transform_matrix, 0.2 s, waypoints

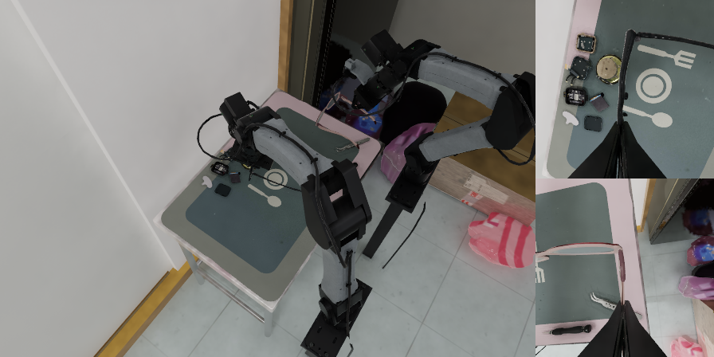R 234 -269 127, 42 3 -91, -14 -99 -10, 2. L 366 40 123, 19 -27 -94, -96 -26 -12, 5. Camera 26 499 970, 28 -43 -86, -83 -55 0
right matrix: 0.898 -0.142 0.416 0.234 -0.169 -0.985 0.028 -0.269 0.406 -0.095 -0.909 0.127; gripper: 0.002
left matrix: 0.209 -0.959 0.191 0.366 -0.928 -0.256 -0.270 0.040 0.308 -0.121 -0.944 0.123; gripper: 0.005

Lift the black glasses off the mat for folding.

right matrix: 0.897 -0.147 0.417 0.237 -0.175 -0.984 0.028 -0.258 0.406 -0.098 -0.909 0.124; gripper: 0.000
left matrix: 0.313 -0.910 0.274 0.365 -0.884 -0.384 -0.267 0.085 0.348 -0.159 -0.924 0.145; gripper: 0.000
